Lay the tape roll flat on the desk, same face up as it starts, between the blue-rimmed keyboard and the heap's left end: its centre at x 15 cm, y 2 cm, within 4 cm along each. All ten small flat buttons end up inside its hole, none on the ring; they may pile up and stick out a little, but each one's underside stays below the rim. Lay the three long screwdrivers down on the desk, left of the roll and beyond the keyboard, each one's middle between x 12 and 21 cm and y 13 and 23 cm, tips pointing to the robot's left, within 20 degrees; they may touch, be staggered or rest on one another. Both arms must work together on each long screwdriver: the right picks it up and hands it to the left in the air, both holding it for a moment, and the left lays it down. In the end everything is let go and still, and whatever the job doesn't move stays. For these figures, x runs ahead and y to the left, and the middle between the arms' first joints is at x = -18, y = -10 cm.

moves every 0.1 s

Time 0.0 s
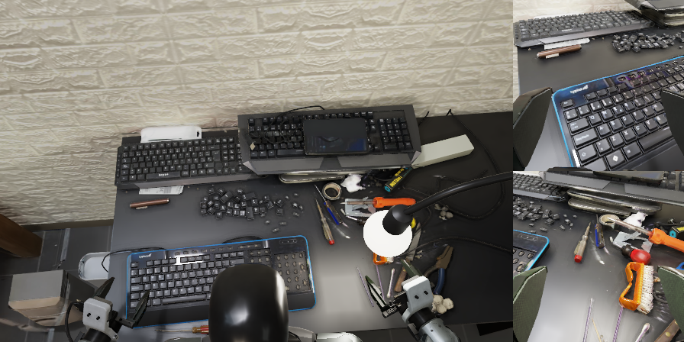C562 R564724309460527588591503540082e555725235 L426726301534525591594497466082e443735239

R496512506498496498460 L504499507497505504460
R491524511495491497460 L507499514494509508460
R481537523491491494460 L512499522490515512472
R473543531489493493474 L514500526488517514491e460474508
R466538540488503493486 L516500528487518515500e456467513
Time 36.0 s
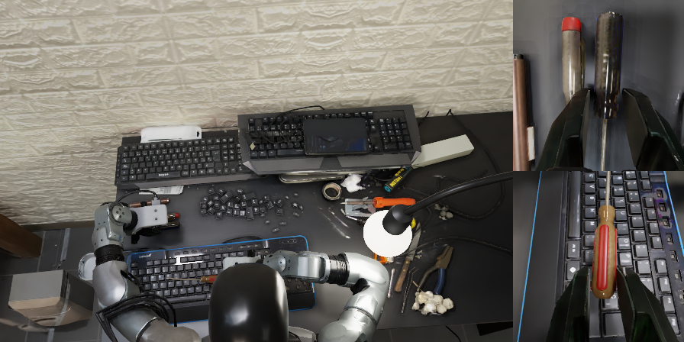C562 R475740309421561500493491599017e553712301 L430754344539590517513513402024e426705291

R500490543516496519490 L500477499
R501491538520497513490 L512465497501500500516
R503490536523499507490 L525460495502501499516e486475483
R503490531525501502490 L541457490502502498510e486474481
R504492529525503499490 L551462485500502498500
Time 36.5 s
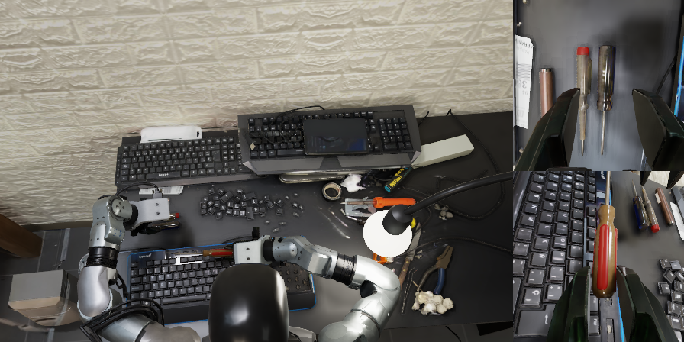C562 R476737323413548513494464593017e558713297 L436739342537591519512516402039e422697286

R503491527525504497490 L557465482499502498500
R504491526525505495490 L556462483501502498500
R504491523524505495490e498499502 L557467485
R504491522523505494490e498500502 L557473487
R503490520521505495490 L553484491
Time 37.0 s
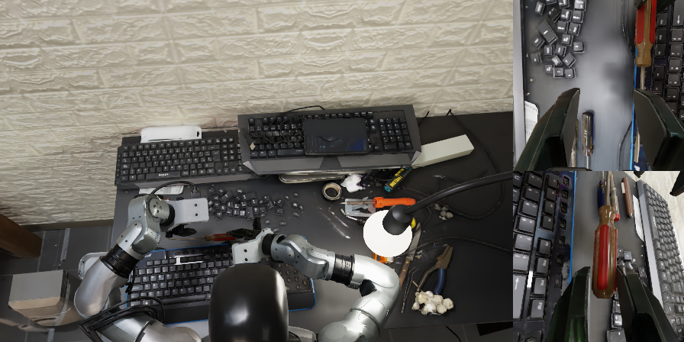C562 R477735332419548534495437577017e557712298 L461725336539590519509517402039e423692288

R503490518519504495490 L546493494
R502492513514503497490 L532499496
R501493510511502498490 L523500497
R500493507507501499490 L511499499
R499493505505501500490 L505499500
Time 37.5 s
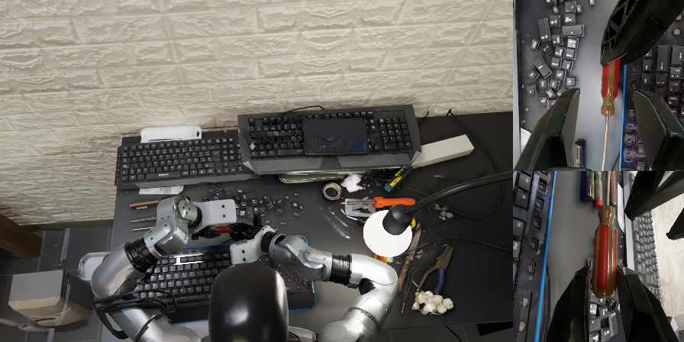C562 R478734336422546543494427568017e557711299 L473724334539590519510516402039e428692295

R499494503503500501490
R499494503 L502498500
R500494503 L502498500
R501495504 L502498500
R501495504 L502498500
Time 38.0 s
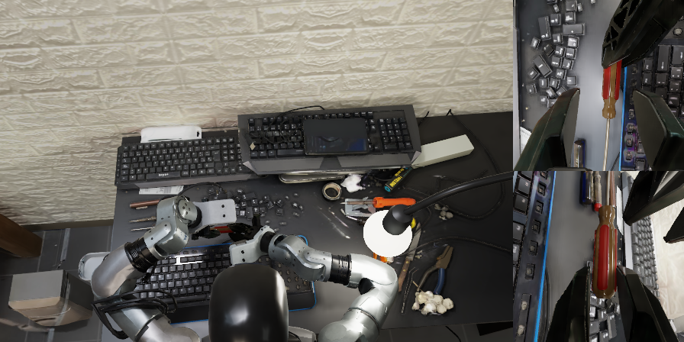C562 R478734336422545543494426567017e556711299 L473725335538590519511516402039e428692295

R501495504 L502498500
R501495504 L502498500
R501495505 L502498500
R501495504 L501498500
R501495504 L501498500
R501495504 L501498500
R501495504
R501495504
R501495504 L501498501
R501495504
R500496503
R500497502
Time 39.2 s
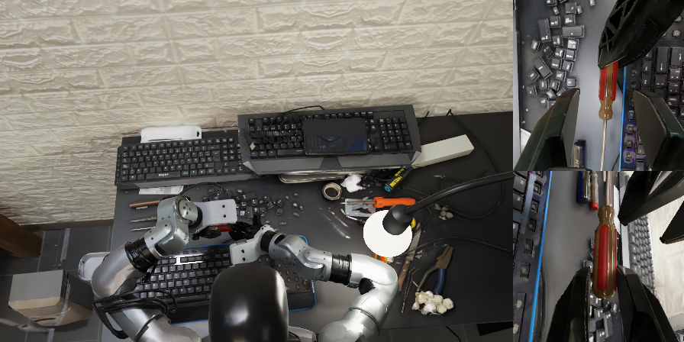C562 R478733336422545544494425566017e556711299 L473724334539590519511516402039e428692295

R500498502
R500499501
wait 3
L499507501
L499515501
L499521502
L499522502
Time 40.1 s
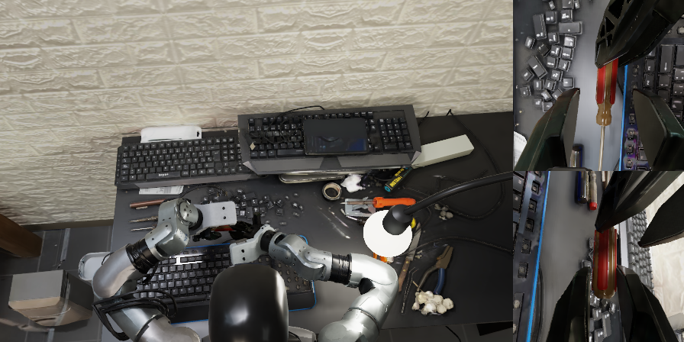C562 R478733337422544544494425566017e556711299 L473728335539590518511515402039e428694295

L500518502
L500514502
L500507502501501501491
L499504501501500501491
L498503501501500501495
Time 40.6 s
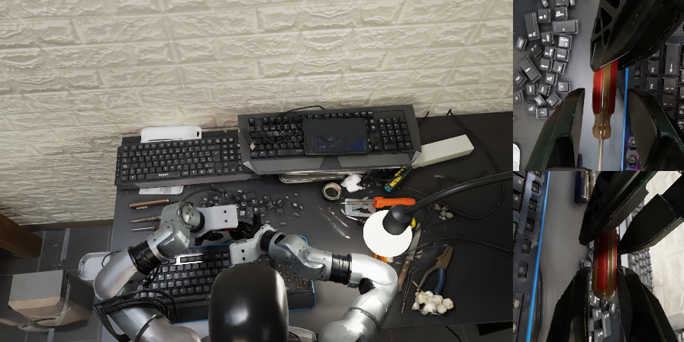C562 R478733337422544544494425566017e556711299 L474733335540590518510515402032e428697295

L498502501
L498502500
L498502500
L498502500500500501469
L498502501500500501469
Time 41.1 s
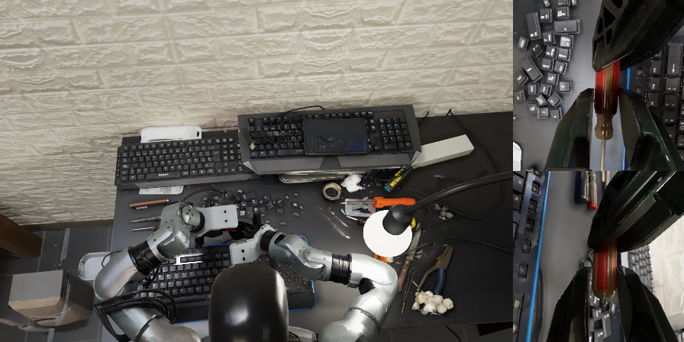C562 R478733337422544544494425566017e556711299 L474733335539590519510516402016e428697295

L498502500500500501482
L498502499499500501486
L499502499500500501486
L498502499499500501486
L498502499
L498502499
L498502499
L499502499
L499502499
L499502499
R501500501500501499514 L499502499
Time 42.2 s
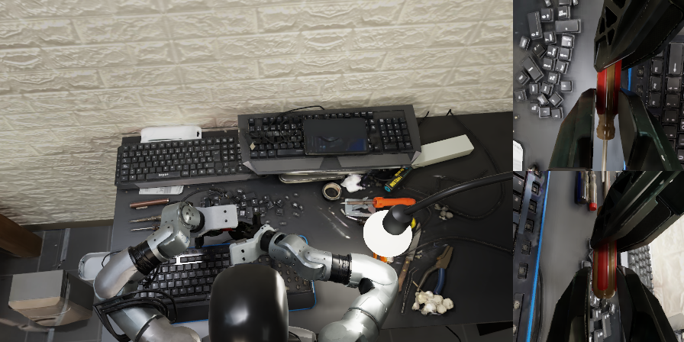C562 R478733337422544544494425566018e556711299 L473733335539590519510517402015e428697295

R501500501500501499511 L499502499
R500500500500500500509 L499502499
R498499497
R498499497
R499500498
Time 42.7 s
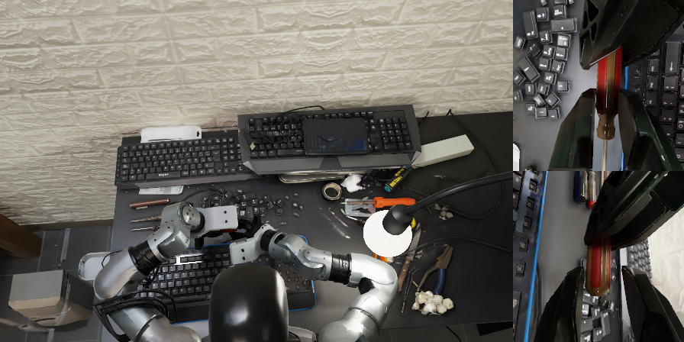C562 R478733337422544545495425565027e556711300 L473733335539590518510515402015e428697295

hold
hold
R511494493
R523489488500501500500
R532490492498507502495 L484500500
R533495500496513505495 L468499501
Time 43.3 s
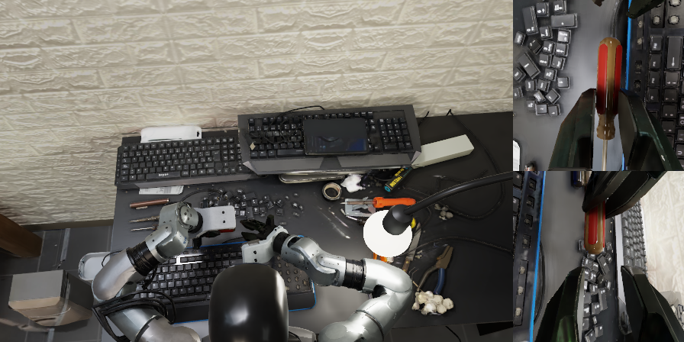C562 R487731336426544550499424565025e563709295 L470734335538591518510515402015e426697293

R531503511494518506500 L450505503498499499490
R529507517495520507500 L444509505497500498490
R527510520494521506500 L441516505496500498490
R528512521494522506500 L443518506496500498490
R527511521493522506500 L454520505497500498490
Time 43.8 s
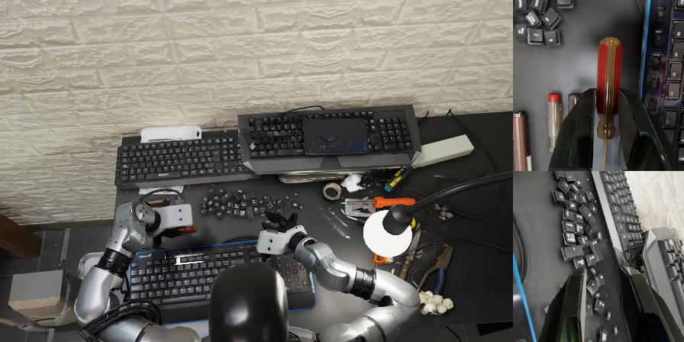C562 R499733343438543566523429567023e566712290 L448740337539591513512509401015e421697285

R527512519492522506500 L463522503497499499490
R525511518491522507500e492517496 L476524501
R525511517491522507500e490518497 L482526501
R524510517490521507500 L489524500
R524509516490521506500 L494520500
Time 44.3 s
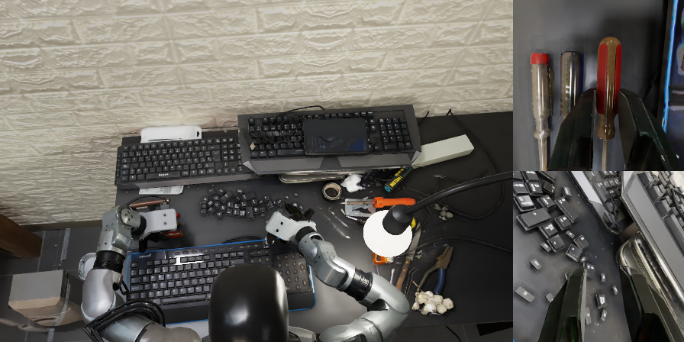C562 R511738352460546579554442561023e562719288 L437752337540591510513506401015e422702286

R522510514489521507500 L497511500
R521509513489520507500 L499505500
R520508513489520508500
R520508513489519508500
R518508511488519508500
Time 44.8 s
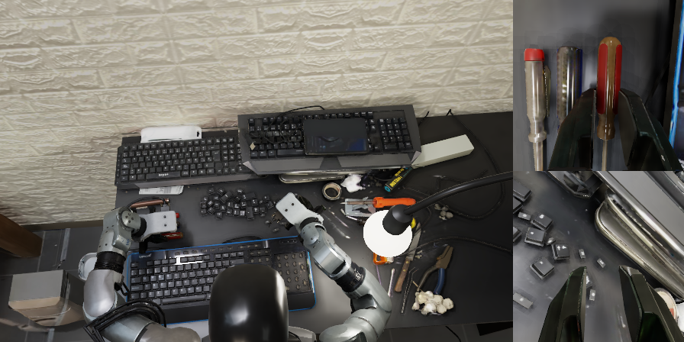C562 R520741358480555581577458548023e555723291 L437753337540591511512506401015e422703286

R518508511488519508500
R516508510488519508500
R517509509488519508500
R516508509487518508500
R515508509487518509500
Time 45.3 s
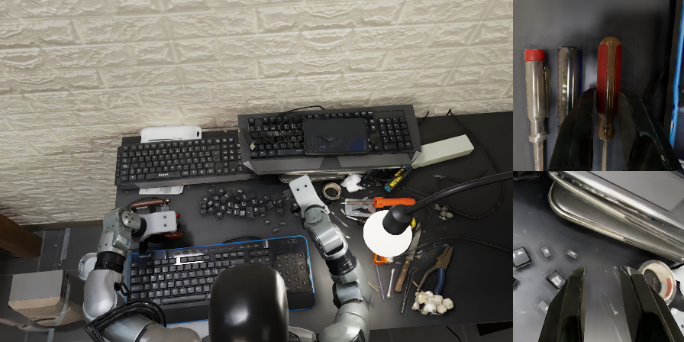C562 R528743364496566575593475528023e546723297 L437753338540591511512507401015e422703286

R514508509488518509500
R514508508488518509500
R515507509488518508500
R515506509488518507500
R514507509488517507500
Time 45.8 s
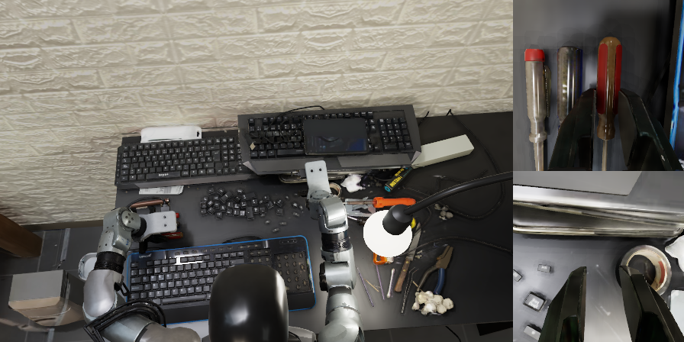C562 R534746368505579561600491503023e539716304 L437753338540591511512507401015e422703286

R514507509489517507500
R512506509491515507500
R510505508492514506500e501471512
R508503506494510504500 Le500495502
R504502505496507503500 Le500495502
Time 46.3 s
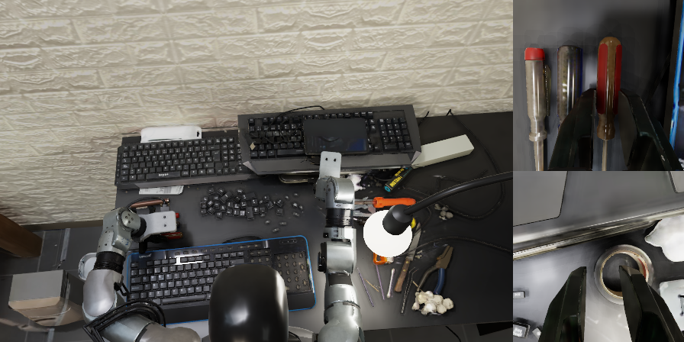C562 R540748370510587548598499481023e537706309 L436753337540591511512507401015e422703286

R498501504499502502500
R499497504
R499494505
R499494505
R499494504
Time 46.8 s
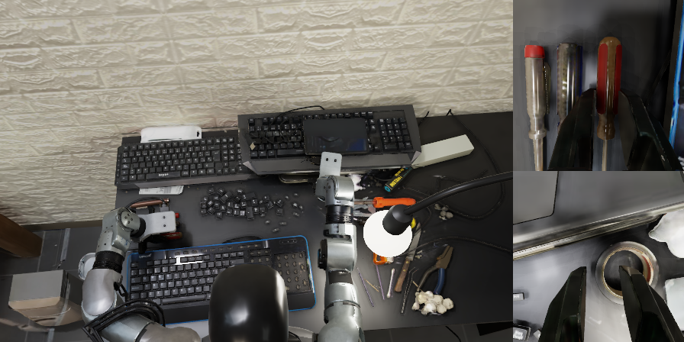C562 R540750370510588546598500479023e537703310 L436753337539591512513507401015e422702286

R499493505
R499493505
R499494504
R499493504
R499493504
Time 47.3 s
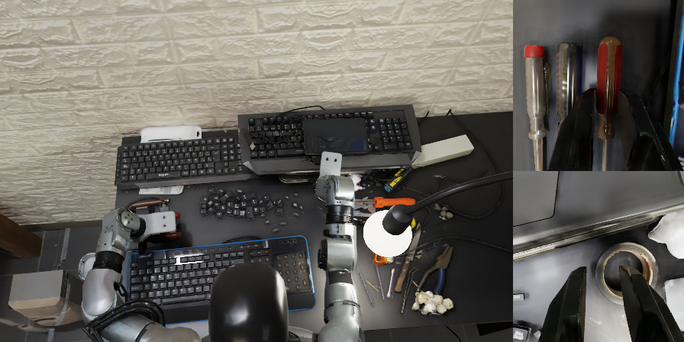C562 R540749370510588546598500479023e537703310 L436753337539591512513507401015e422702286

R498494504
R499494505
R499494504
R499495504
R498494505
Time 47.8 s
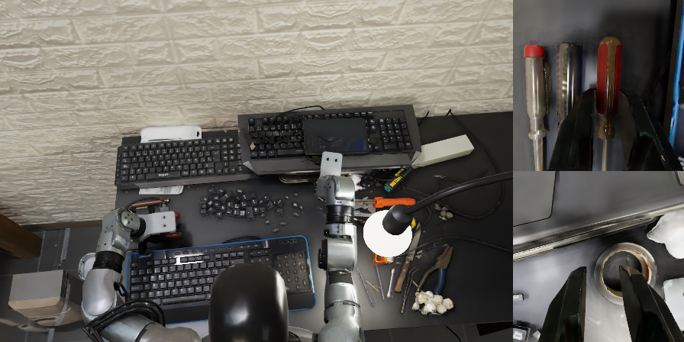C562 R541749370510588546598500479023e538703310 L436753337539591512513507401015e422702286

R497494504
R498494504
R498493505
R497494504
R498494504
R498493505
R498494505
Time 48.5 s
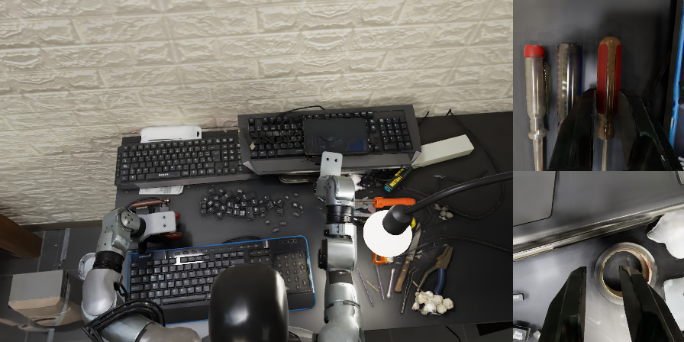C562 R541750370510588546598500479023e537703310 L436753337539591511513507401015e422702286

R498494504
R498493505
R498493505502499499500
R498493505
R499494504502499498500
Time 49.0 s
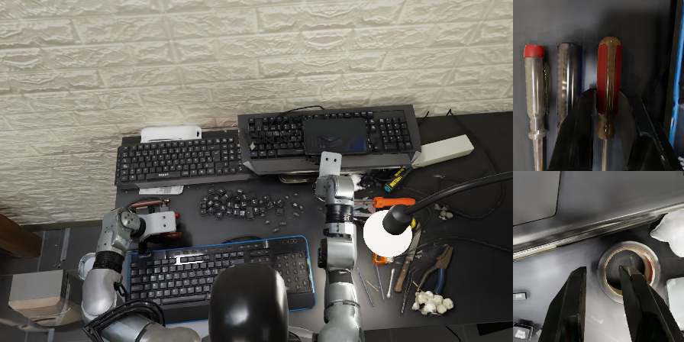C562 R540750370509589545598501478023e537703310 L436753337539591511513507401015e422702286

R500493505503499498500
R500493505503498498500
R498494504502498499500
R499494504502498499500
R499494504502499498500
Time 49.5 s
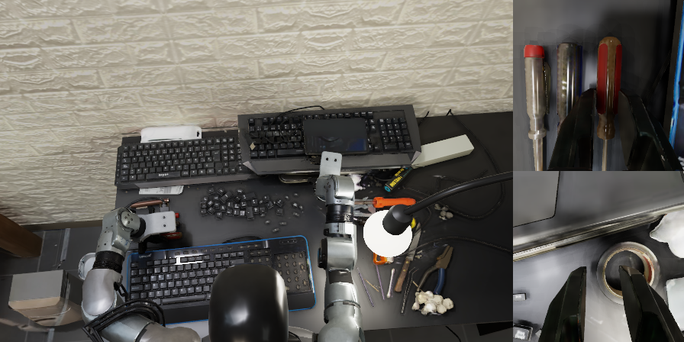C562 R540750370509589545598501478023e537703310 L436753337539591511513507401015e422702286

R499493504503499498500
R499493505503498498500
R498493505503498499500
R498494504
R499494504
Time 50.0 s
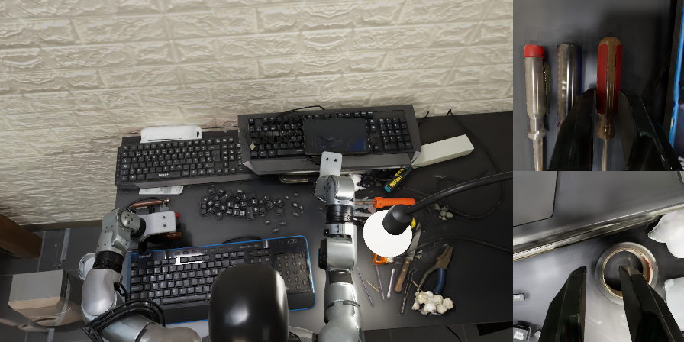C562 R540750370510588546598500478023e537703310 L436753337539591511513507401015e422702286

R498494504
R498500505503498499500 L501500500499500500514
R498506505503498498500 L501500500499500500507
R497509505503498498500 L502499501
R497509505503497498500 L504497503
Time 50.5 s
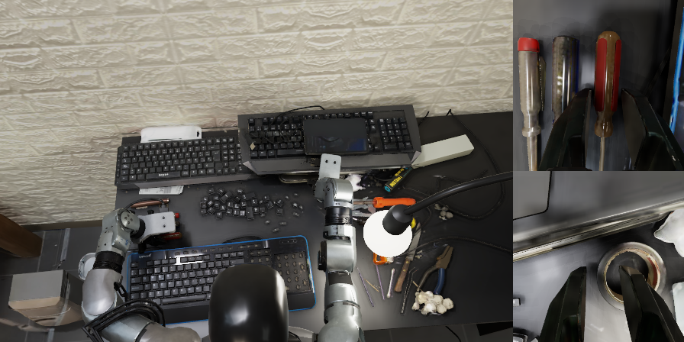C562 R540752370510588547598501478023e537705309 L435754337539592510514505401022e422702286

R498504504503497498500 L503497503
R499500504502498498500 L503497503
R498496504502498498477 L504486503
R498495504502498498477 L503476503
R498494505502498498489 L500465500503498497500
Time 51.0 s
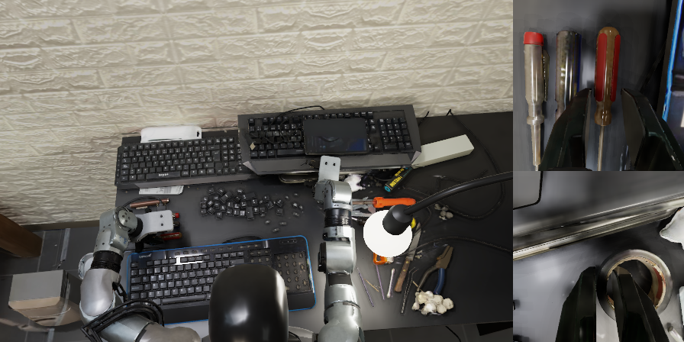C562 R540754370509588547598501479010e537706309 L434751336537592510516504401022e421700285

R498495504502498498491 L499460497504496494500
R495485505502498498491 L495460492505492491500
R492474507502498498491 L494463489506490489500
R471471502505496498491 L494469489506490489500
R454475496507494499491 L497472493507491490500
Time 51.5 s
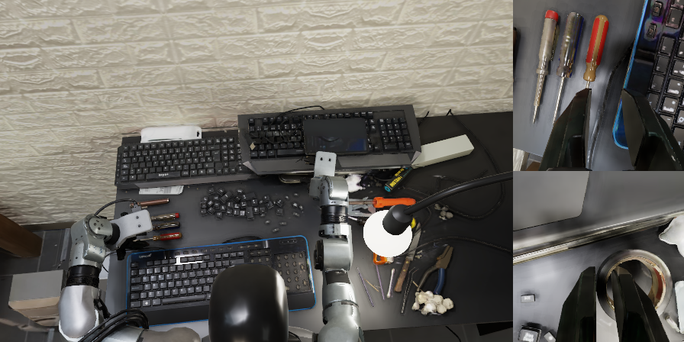C562 R535750370511587547598498481010e534705309 L428738330543588520532505406022e417693275

R440481489511492500491 L501478498506495492500
R440481486514491499491 L502482499505497494500
R440485482515490499491 L504488502504500495500
R439484482515489499491 L504491503504500497500
R437485482512487498491 L505493504503501498500
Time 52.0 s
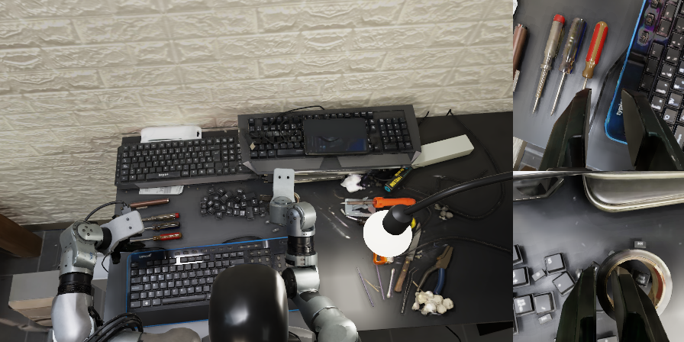C562 R509748361503581559600501493010e518719300 L427734329547585524538506408022e417690272

R434486480510486498491 L505494504503502499500
R434489479506484497491 L504494504503502499500
R434491478503482497491 L504494504503502499500
R434493477499480497491 L504494504503502499500
R432496475496478497491 L504494504503502499500
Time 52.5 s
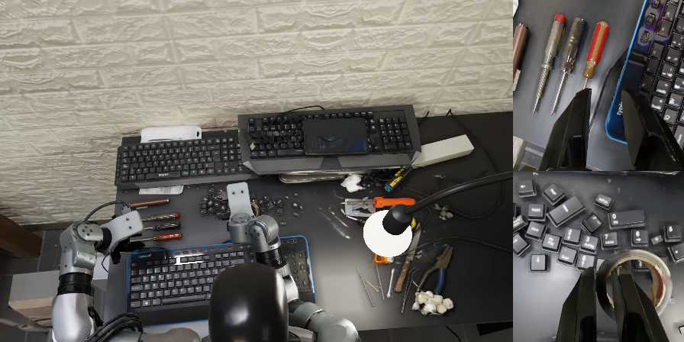C562 R485746353492580560599501512010e508719294 L427734329547585525538506408022e417690272

R435498475494478497491e484475506 L504494504503502499500
R438500474492479497491 L504494504503502499500
R447504476492482499491 L504494504502502499500
R457508479493486499491 L504494503502502499500
R471516484495491500491 L503495503
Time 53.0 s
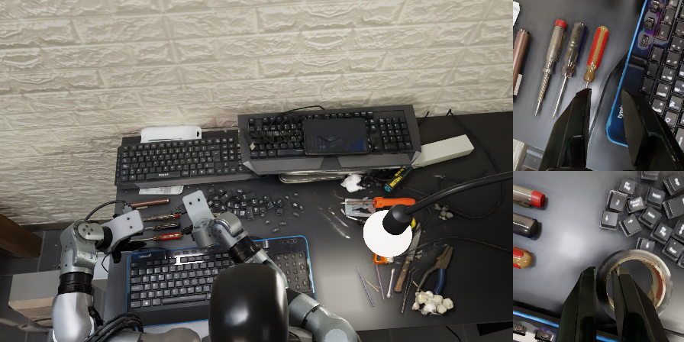C562 R460747343481587546592499539010e501706297 L427734329548584525537506407022e417690272

R482519490497494500491 L502496502
R492519497 L502496502
R495515501503498499491 L502496502
R498507504504499500491 L501496502
R498500505504499500491 L501496503
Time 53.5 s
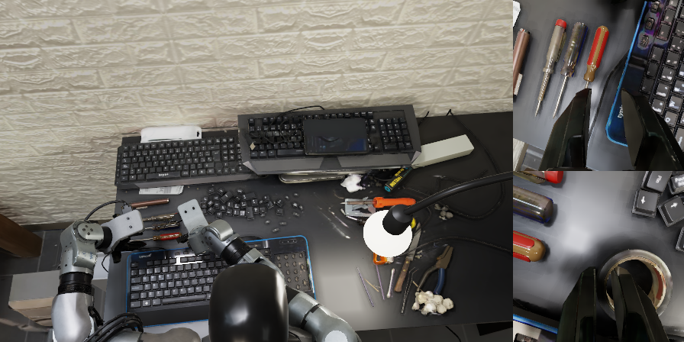C562 R457754341479588543591502542010e500702297 L427734329548584525537506407022e417690272

R498498502502498500491 L501497502
R498498501 L501497502
R498498502 L502497502
R498498502 L501497502
R498498502 L501497502
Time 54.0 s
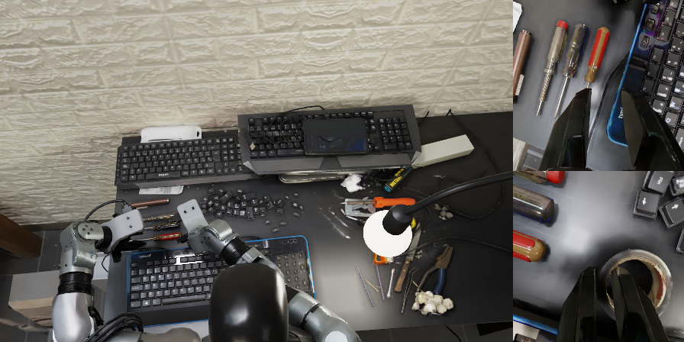C562 R457754341479588542591501542010e500702298 L427733329548584525537507407022e417690272

R498498502 L501498502
R498498502 L502498501
R499498502 L502498502
R499498501 L501498501
R499498501 L501498501
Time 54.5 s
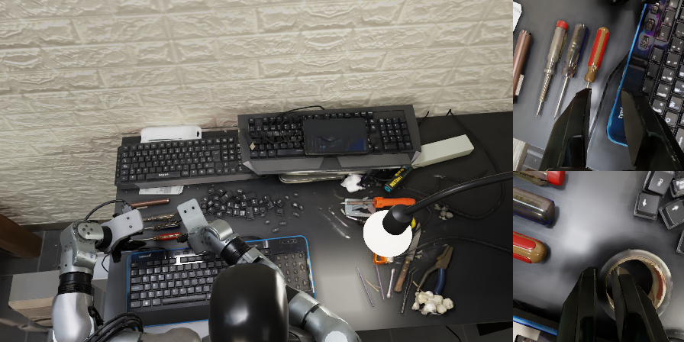C562 R457754341478588542591502542010e500702298 L427733329548584525537507407022e417690272

R499498501 L502498501
R499498501 L501498501
R499498501 L501498501
R499498501 L501498501
R499498501 L501498501
R499498501 L501498501
R499498501 L501498501
R499498501 L501498501
R499498501 L501498501
R499498501 L501498501
R499498501 L501498501
R499498501 L500498501
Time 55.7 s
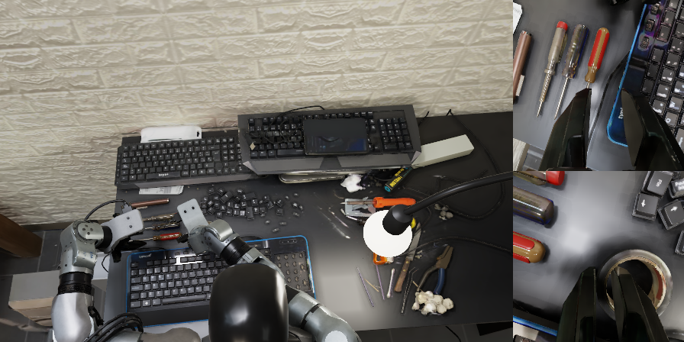C562 R457754341479588543590501543010e500702298 L428733329548584525537507407022e417690272

R499498501
hold
hold
hold
R499500500501500500515
R499500500501500500515
